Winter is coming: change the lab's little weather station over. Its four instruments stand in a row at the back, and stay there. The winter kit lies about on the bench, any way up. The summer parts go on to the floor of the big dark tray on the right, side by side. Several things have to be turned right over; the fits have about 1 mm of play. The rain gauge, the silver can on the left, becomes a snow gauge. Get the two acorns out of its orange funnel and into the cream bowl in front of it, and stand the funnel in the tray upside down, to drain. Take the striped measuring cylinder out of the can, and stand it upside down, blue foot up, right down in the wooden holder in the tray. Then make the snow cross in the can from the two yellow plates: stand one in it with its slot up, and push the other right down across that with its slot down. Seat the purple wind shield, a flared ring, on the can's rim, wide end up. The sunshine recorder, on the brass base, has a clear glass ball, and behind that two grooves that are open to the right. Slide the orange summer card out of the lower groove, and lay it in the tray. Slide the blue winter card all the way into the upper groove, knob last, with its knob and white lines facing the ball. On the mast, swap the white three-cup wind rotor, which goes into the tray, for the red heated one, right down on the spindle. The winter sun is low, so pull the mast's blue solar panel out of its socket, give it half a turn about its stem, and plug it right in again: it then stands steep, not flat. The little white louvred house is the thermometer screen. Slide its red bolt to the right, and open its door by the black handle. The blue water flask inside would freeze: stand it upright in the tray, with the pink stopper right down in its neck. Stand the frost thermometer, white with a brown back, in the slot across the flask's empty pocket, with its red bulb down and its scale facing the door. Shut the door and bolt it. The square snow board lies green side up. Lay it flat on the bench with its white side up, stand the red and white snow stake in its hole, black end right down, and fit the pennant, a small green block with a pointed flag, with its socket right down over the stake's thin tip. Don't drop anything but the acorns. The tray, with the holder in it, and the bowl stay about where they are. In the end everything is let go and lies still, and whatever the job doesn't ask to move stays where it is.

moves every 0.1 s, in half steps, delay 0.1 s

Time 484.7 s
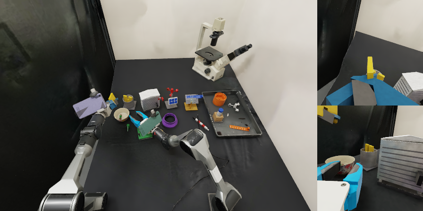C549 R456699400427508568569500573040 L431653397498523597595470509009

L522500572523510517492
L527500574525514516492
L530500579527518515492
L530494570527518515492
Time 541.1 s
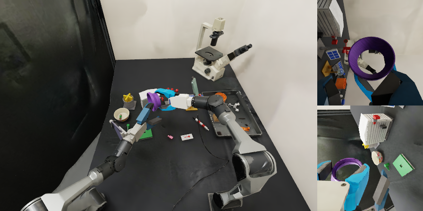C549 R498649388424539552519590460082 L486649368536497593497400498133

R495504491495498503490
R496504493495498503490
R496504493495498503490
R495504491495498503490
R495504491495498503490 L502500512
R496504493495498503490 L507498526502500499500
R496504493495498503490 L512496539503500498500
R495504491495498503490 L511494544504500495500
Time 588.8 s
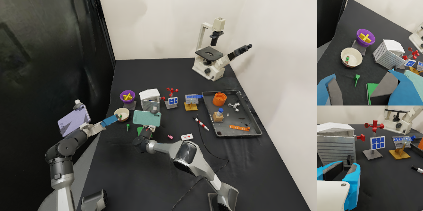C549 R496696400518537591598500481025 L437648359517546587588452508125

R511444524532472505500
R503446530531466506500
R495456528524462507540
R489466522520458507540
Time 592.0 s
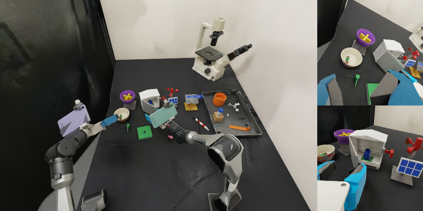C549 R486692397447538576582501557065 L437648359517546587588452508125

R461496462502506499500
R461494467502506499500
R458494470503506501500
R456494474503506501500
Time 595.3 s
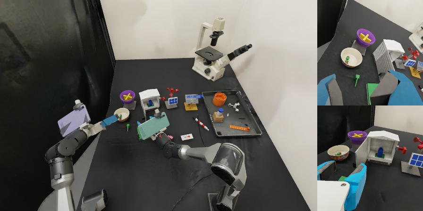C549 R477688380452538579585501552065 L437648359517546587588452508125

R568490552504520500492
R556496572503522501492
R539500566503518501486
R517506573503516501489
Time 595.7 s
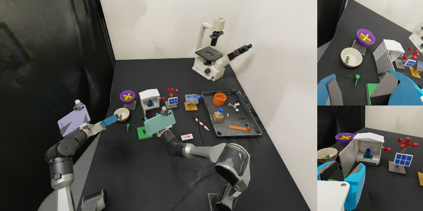C549 R487686386459536584590500544059 L437648359517546587588452508125

R505512579503514501494
R501516589503514501500
R499518590503512501500
R498520583503510498500
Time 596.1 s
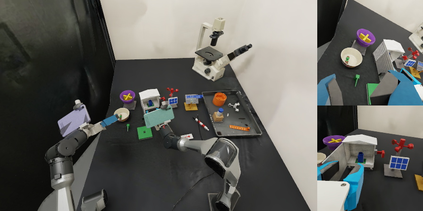C549 R489687399465534588593501536048 L437648359517546587588452508125

R497520573502508499500
R495518553
R496518543502504499500
R494520535
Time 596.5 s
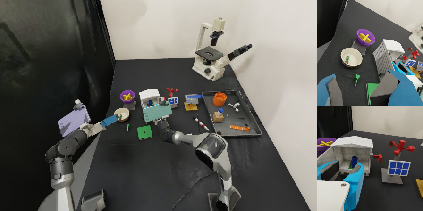C549 R489689410469532590595500532048 L437648359517546587588452508125

R492520532
R494514531
R494512526
R496512521
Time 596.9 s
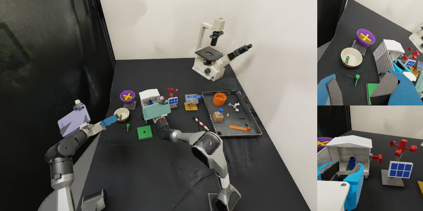C549 R488691415471531590595500531048 L437648359517546587588452508125

R494514517
R492516518
R492518518
R494516515
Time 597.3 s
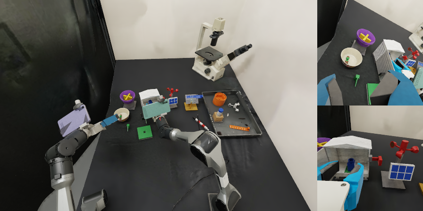C549 R487692417471531590595500531048 L437648359517546587588452508125

R496514509
R497510506
R496510505
R496510505
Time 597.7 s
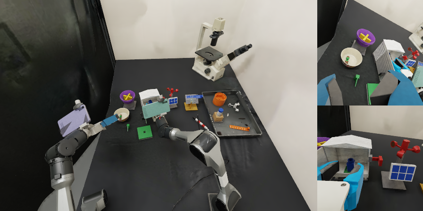C549 R487692418471531590595500531048 L437648359517546587588452508125

R497508504
R497508504
R497506504
R499506503
R499506503
R499508503
R499508503
R499508503
R499506503
R498508501
R498506501
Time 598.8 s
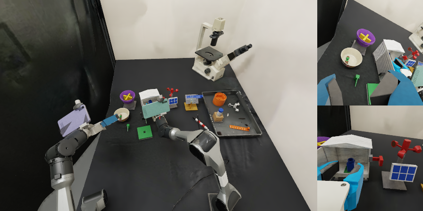C549 R487693418470532590595500531048 L437648359517546587588452508125

R498504501
R498504501
R498504501
hold
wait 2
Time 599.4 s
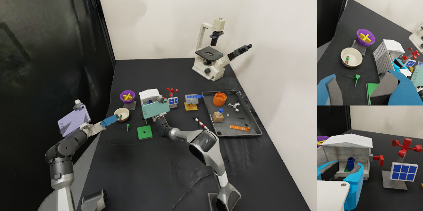C549 R487694418470532590595500532048 L437648359517546587588452508125

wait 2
R496506514
R491512525
R491514525
R492514523
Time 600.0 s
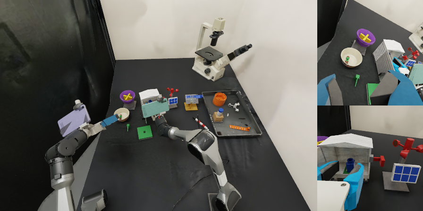C549 R486694420470532590595500531048 L437648359517546587588452508125

R493512520
R494510517
R494508515
R494506515
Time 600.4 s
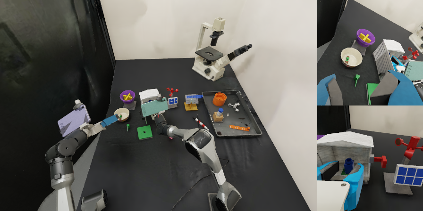C549 R485697424470532590595500531048 L437648359517546587588452508125

R494506515
R496506514
R498504508
hold
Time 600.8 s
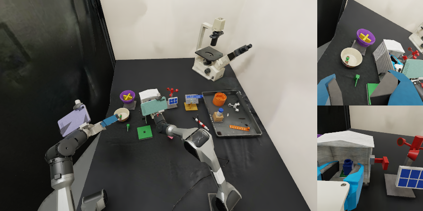C549 R484698427470532590595500531048 L437648359517546587588452508125

hold
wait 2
R500498500500500500492
R500498500500500500492
R500490500500500500485
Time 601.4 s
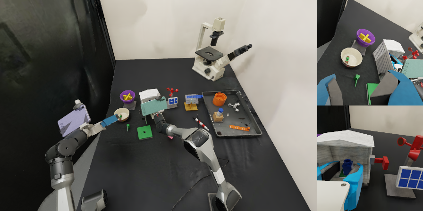C549 R484698427470532590595500532043 L438648359517546587588452508125

R500480500500500500485
R500472500501502502485
R503464501501502502485
R502454499500502504486
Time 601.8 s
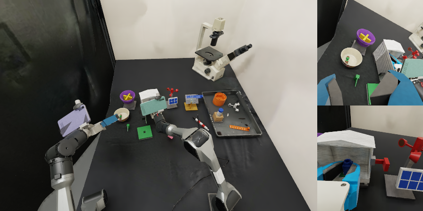C549 R484698427470533589595498532024 L438648359517546587588452508125

R502446499502502503486
R502452499503502505492
R500460500503502505492
R500472500503502505492
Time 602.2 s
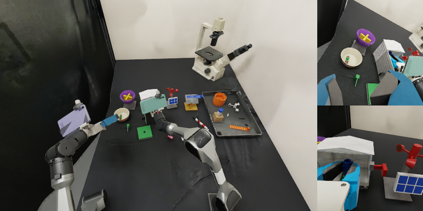C549 R484694427470534589595498532023 L438648359517546587588452508125

R500480500
R499480498
R499480498
R499480498
R500480500
R499480498
R499482498
R500484500
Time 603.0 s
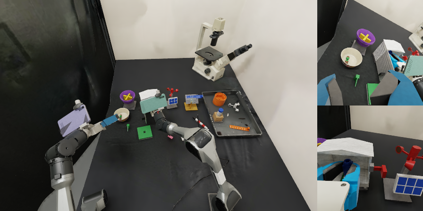C549 R484693427470533590595498532023 L438648359517546587588452508125

R500484500
R500484500
R500484500
R499484498
R499484498
R500486500
R500488500
R500490500
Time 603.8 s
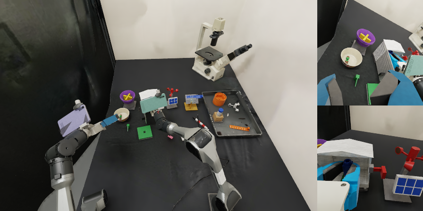C549 R484693427470533590595499532023 L438648359517546587588452508125

R500490500
R500490500
R500490500
R500490500
R499490498
R500490500
R502492499
R503496501
R503496501
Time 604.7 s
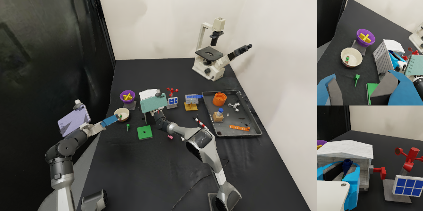C549 R484692427470532590595499532023 L438648359517546587588452508125

hold
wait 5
R506500483
R509500467
R511502457
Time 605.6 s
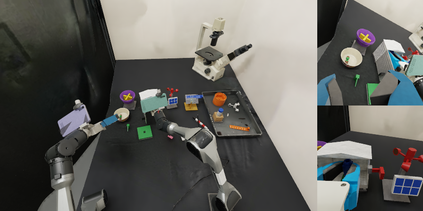C549 R485691426471532590595500530023 L438648359517546587588452508125

R506502458
R502502462
R501502472
R499502478
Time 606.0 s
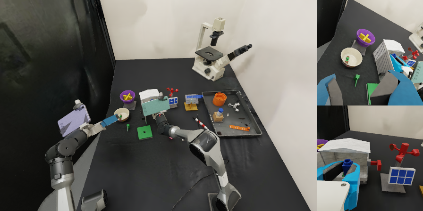C549 R487691420472532590595501530023 L438648359517546587588452508125

R500502479
R499502478
R499502478
R499504478
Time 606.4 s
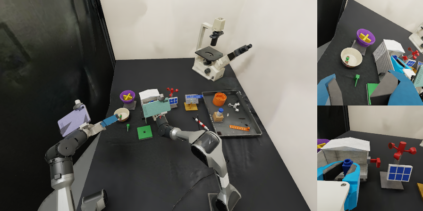C549 R488690418472532590596501530023 L438648359517546587588452508125

R498504485
R497504490
R494504494
R494504494
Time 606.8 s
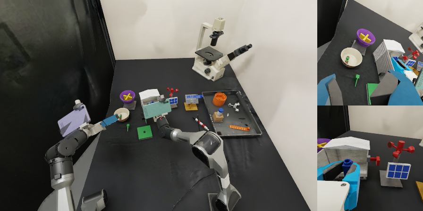C549 R489690416472532591596501530023 L438648359517546587588452508125

R493504495
R494506497
R495504496
R495504496
R495504496
R495506496
R495506496
R495504496
R496504497
R496504497
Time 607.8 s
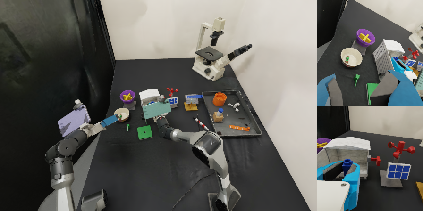C549 R489690415471532590595500530023 L438648359517546587588452508125

R496504497
R496504497
R506502478
R516498459496498497490
R537486452497500499490
R553474455501504502490
R559472463501506502490
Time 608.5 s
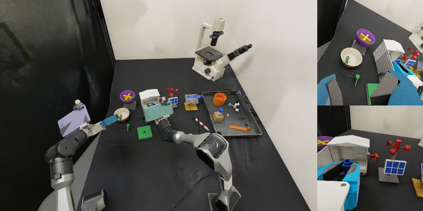C549 R493689409471533590595499531023 L438648359517546587588452508125

R568468474504506503490
R574464484505506502490
R581462489506508503490
R564470496505506502490
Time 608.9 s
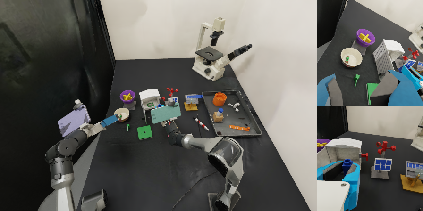C549 R502683404473531591596500529023 L438648359517546587588452508125

R564470501505506502490
R570470502505506502490
R580466504506508503490
R562476505504506503490
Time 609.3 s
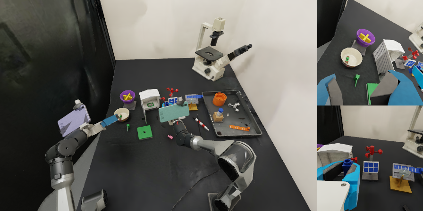C549 R514676403476527593597501525023 L438648359517546587588452508125

R562478505504506503490
R568478503504506500490
R581476501504508500490
R563486502503506501490
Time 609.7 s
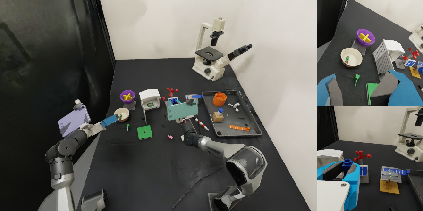C549 R525671404479523595598501521023 L438648359517546587588452508125

R563488502503506501490
R569488501502508499490
R581484501502508499490
R563488502502506499490
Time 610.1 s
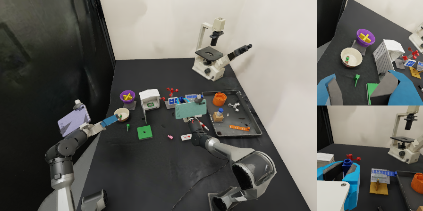C549 R536666404483519597599501517023 L438648359517546587588452508125

R564492501500508500490
R571496500500508500490
R585496501501510497490
R566498500500508500490
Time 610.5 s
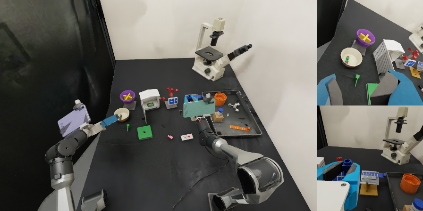C549 R548663405488517598599500513023 L438648359517546587588452508125

R566500500499508498490
R573502500499510498490
R587504500498512497490
R566506500499508498490
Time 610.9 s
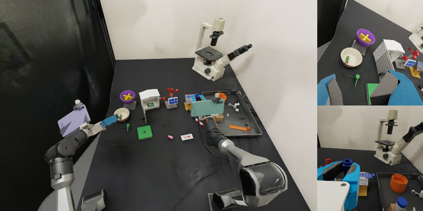C549 R559661405493515599600499507023 L438648359517546587588452508125

R568510499497508499490
R575514500496510497490
R590514501496512497490
R568512499496510497490
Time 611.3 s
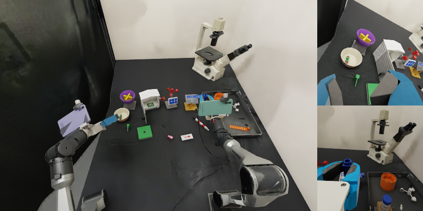C549 R570661405497515599600498503023 L438648359517546587588452508125

R568518499495508498490
R576524501493510499490
R591528502493512499490
R568526503493510499490
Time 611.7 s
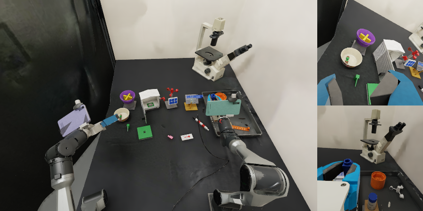C549 R583662405503516599600497497023 L438648359517546587588452508125

R569528505493510499490
R576528506493510499490
R590532505493512499490
R571526504494508501490
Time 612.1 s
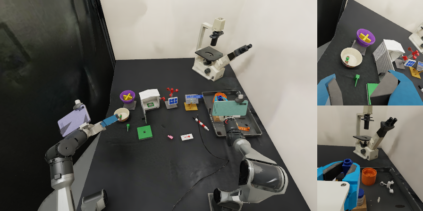C549 R595665404509519598600496492023 L438648359517546587588452508125

R568528503494508501490
R573530503494508501490
R585536501494510501490
R567530502497508502490
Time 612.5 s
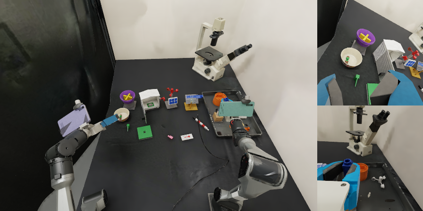C549 R606670404513523596599495488023 L438648359517546587588452508125

R564536501497508502490
R566542500495506503490
R577550499493508504490
R561540498495506503490
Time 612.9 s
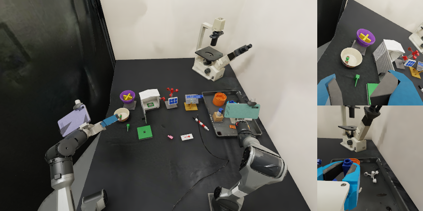C549 R616677403516526595599496484023 L438648359517546587588452508125

R554548498495506503490
R554556498494504506490
R560568497492506507490
R550576495491504505490
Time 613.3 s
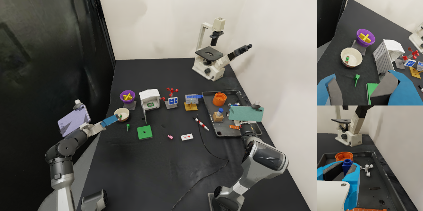C549 R624685402518530594598497483023 L438648359517546587588452508125

R537572498493504504490
R527560499
R521548500498502501490
R519536501
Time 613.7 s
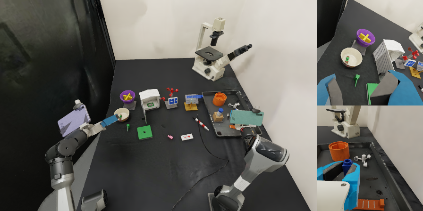C549 R627696401517535592598499482023 L438648359517546587588452508125

R520532498
R520528498
R519528497
R518528495
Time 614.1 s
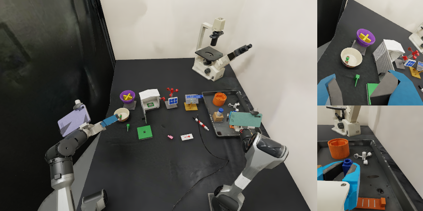C549 R627700402516534593599499483023 L438648359517546587588452508125

R518528495
R517528493
R517530493
R516524491
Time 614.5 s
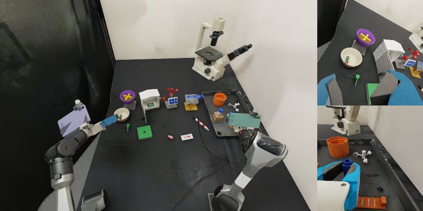C549 R628703402516534593599499483023 L438648359517546587588452508125

R516520491497504502490
R516516491497504502490
R516516491497504502490
R514516492
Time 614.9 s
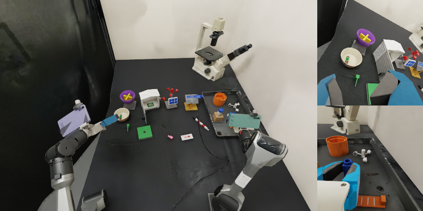C549 R628704402516534593599499483023 L438648359517546587588452508125

R512516493
R512514493
R512514493
R510514494
R509514495
R509514495
R507512496
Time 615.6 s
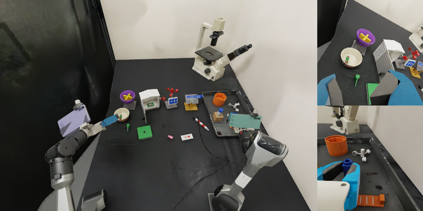C549 R629704402517534592598499482023 L438648359517546587588452508125

R506508499
R504502500
hold
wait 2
R503502501500502500517
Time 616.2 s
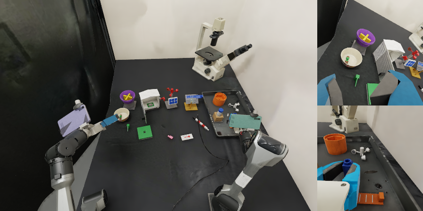C549 R629705401517535592598499482023 L438648359517546587588452508125

R501502502500502500517
R498496492500500500511
R495490482
R493486474
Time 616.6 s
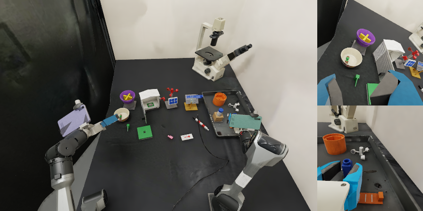C549 R630705401518535592598500481039 L438648359517546587588452508125

R489484472
R486482476
R488484482
R489484483
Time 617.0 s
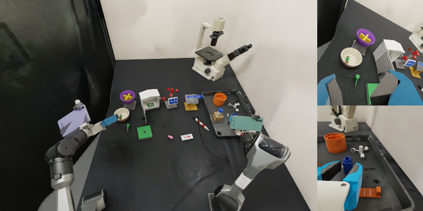C549 R630704397518536592598499481039 L438648359517546587588452508125

R489484483
R489484483
R487484484
R489484488
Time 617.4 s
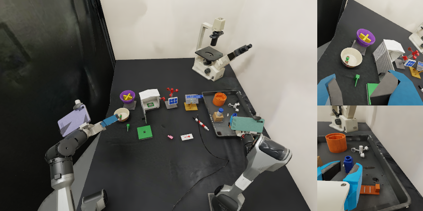C549 R629703395518536591598499481039 L438648359517546587588452508125

R489486492
R489488497
R490488499
R490490499
